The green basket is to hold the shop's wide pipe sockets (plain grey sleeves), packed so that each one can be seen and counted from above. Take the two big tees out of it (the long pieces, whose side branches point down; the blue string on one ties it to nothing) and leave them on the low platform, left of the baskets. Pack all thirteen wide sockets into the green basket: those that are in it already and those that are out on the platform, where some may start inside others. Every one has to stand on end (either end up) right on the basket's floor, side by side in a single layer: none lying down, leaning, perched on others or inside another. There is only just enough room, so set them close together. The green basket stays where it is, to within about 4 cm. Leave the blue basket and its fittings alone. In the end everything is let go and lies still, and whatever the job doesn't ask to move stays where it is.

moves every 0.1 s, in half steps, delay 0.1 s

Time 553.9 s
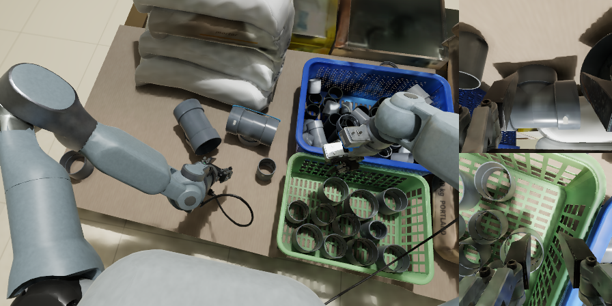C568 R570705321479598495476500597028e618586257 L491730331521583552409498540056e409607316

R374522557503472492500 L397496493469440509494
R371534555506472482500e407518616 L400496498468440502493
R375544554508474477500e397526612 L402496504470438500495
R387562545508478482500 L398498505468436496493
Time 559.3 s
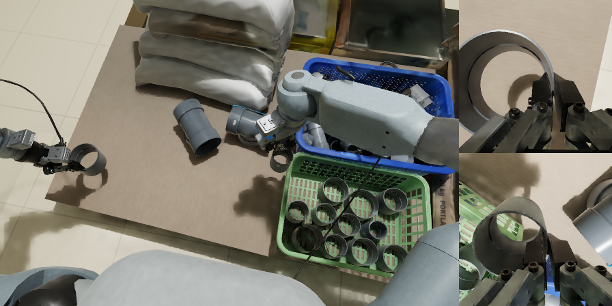C568 R541704334500600500451500587005e601593280 L389719323543590499498499400005e356617241

R610478441499492503495 L643450490504504498496
R616510439499490503495 L642456489
R621530431496490502495 L644460486
R623532432498490501495 L645460485
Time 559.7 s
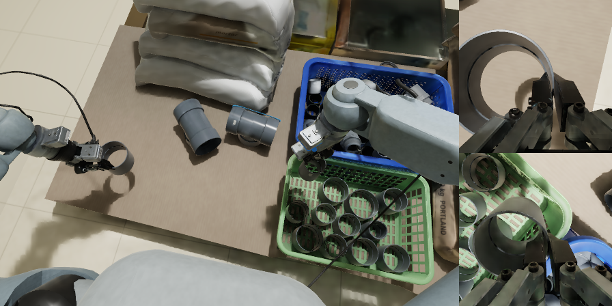C568 R563701324498600500446499584005e617590261 L417710321543590500499500400005e356618239

R626532433500490500495 L642462487501502493496
R625532431500490500495 L637466486502500488496
R625532431499490498495 L634472483501498487496
R624532433499492498495 L639470481500498485496
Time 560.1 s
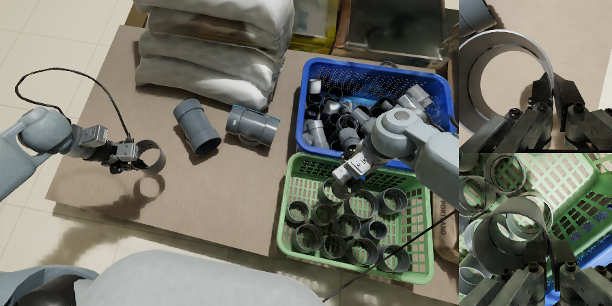C568 R593708309499600499438500578005e629597237 L448702319549587501501501400005e357616248

R620530435 L639472481502498484496
R620530439e518550393 L638472482502496484496
R619530442e511550402 L635474476500494485496
R619532442 L635474476501494487496
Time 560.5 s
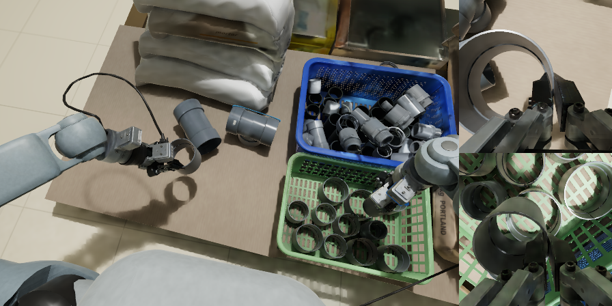C568 R614714298500600499436501577005e633603220 L473697318559581505506502400005e359612260

R599528452 L633476475501496491496
R581526460 L632474478501496493496
R550520475 L635474481502494495496
R532518483 L636476478501494497496
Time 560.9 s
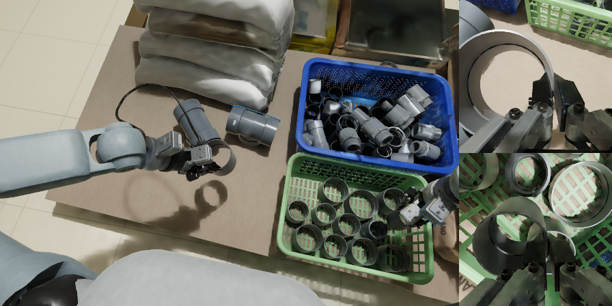C568 R632719289500600499436500577005e634609208 L500692315564577509514501401005e369607280

R511510491 L640480477501494502496
R504504494 L641484480502494504496
L643490484500494506496
L641498489499492509496
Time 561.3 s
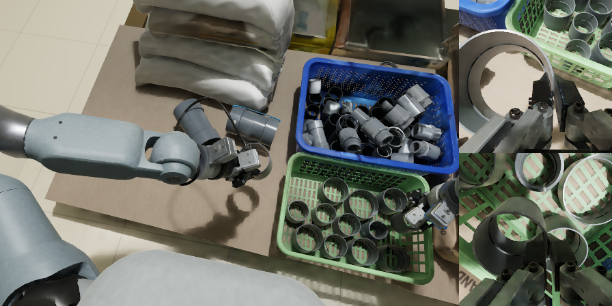C568 R635721288500600499437500577005e634610207 L531689311560579513521500402005e398604308

L641512491500494511496e693472580
L640522494499494513496e700468554
L626548502501492517496
L621564504500490515496
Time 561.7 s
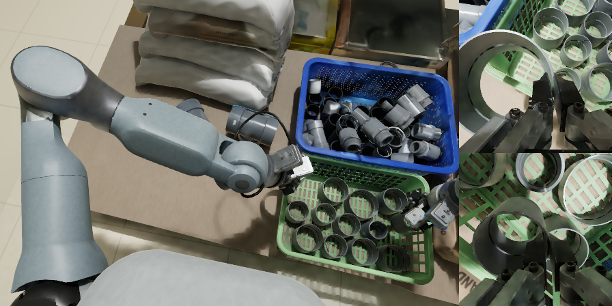C568 R635721287499600499437500577005e634610207 L554694307552584514525500403005e430602321

L591588501496492512496
L569600504496494512496
L536596509498494510496
L519578505499496507496
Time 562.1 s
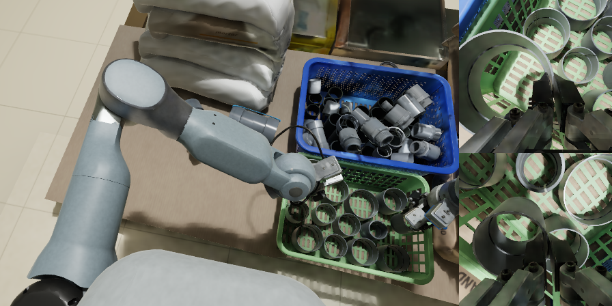C568 R635721287499600499437500577005e634610207 L571711306544589514529501404005e456610322

L508554508
L506540504
L503518503
L503506501
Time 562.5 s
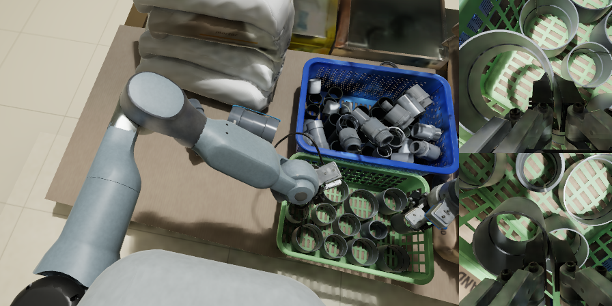C568 R635721287499600499437500577005e634610207 L573722307541590514531501405005e461616321

L505498502
L505498502
L504498500
L504498500
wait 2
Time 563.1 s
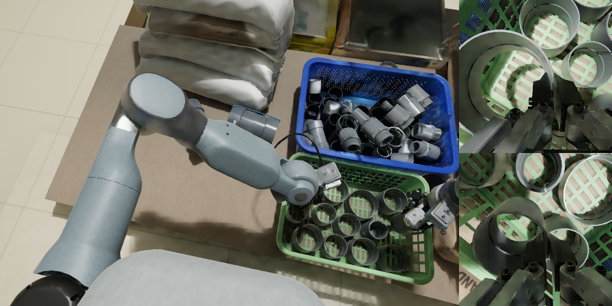C568 R635721287499600499437500577005e634610207 L573723307541590514531501405005e462617321

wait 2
R500510500 L500508500
R501522502502498499495 L501520502
R502546499 L498544501
R503562497 L496562502
R504566494 L496566500
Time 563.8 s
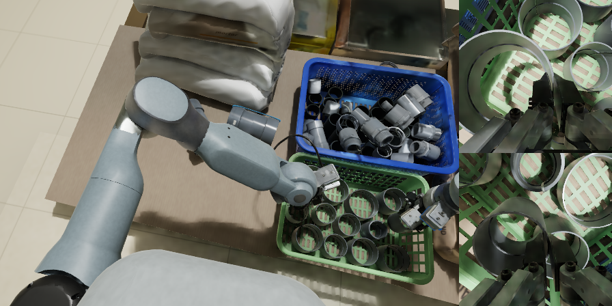C568 R635727288500600501436499577005e634609209 L574728308542590514531501405005e463620320

R504562494 L496562502
R502552495 L496550500
R502542495 L495542498
R503528497 L496528500
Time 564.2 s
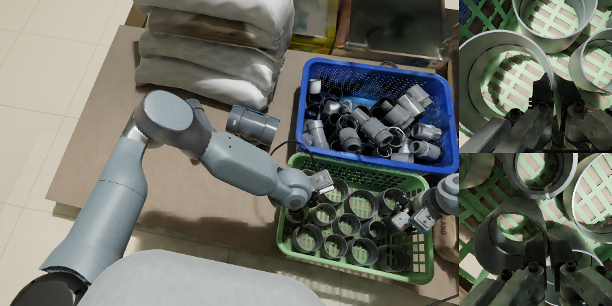C568 R635738288499600500436499577005e634609216 L574738308542590515531501405005e463629319

R504518498 L496520500
R504510498 L498510501
R502504499 L497504499
hold
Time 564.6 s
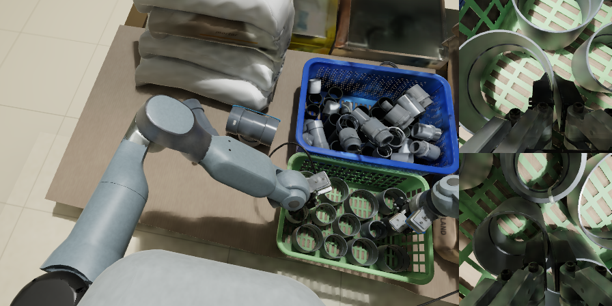C568 R635741287500600500436500577005e634609219 L573741308542590514531501405005e463632318

hold
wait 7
R501500502501500502514 L498500501498498501514
R501498502501500502507 L499500503498498501508
R500486500500500500505 L501486502500500500505
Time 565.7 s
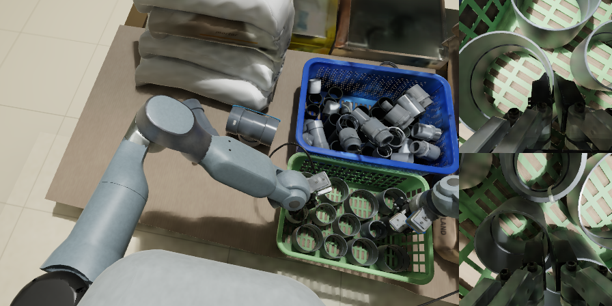C568 R635741288499600500436499577010e634609218 L573741307541590514531501405009e463632318

R500472500 L499474503
R495450504 L498440501
R494436507 L494416500e491426515
R478428509502506504510 L466400507499506498500e462404518
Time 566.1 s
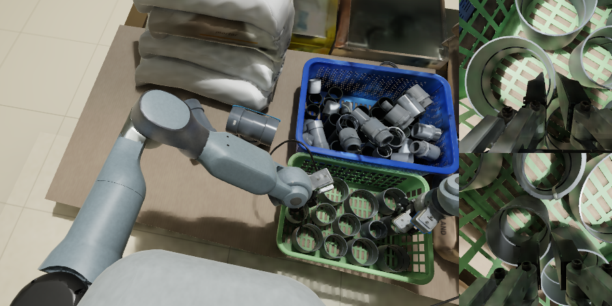C568 R636734286500600499436501577013e634609214 L572734308541590514532500405012e460627320

R463424511500512504510 L434398514502512499500
R462436513495532515520 L394424522501512502516
R466448512491550525515 L382440514500514500516
R484458509489560526518 L366466517500516500525
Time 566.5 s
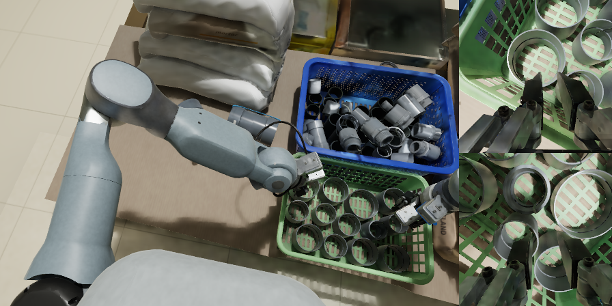C568 R628722287491599495451499587029e634609209 L558716312542590511525501403020e445609322

R489462509490564528512 L364478515498518501517e379422479
R490466508494564528514 L360492517497516503521e391420467
R492468508500566526509 L363496524501516502514
R489470505504568524512 L384504518501512502519
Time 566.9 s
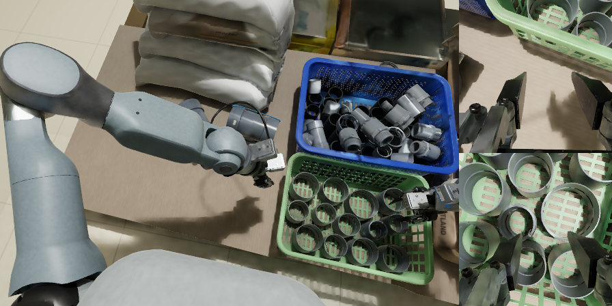C568 R624715288468595499495500600047e633609207 L531711316544590506512501401046e421596318

R485470506505566522508 L406506513498510501513e436462466
R482470508508564518514 L411504511498512501540e443460463
R480470510510564518510 L396506521501512502535
R478470509511568515516 L401506517498510501531
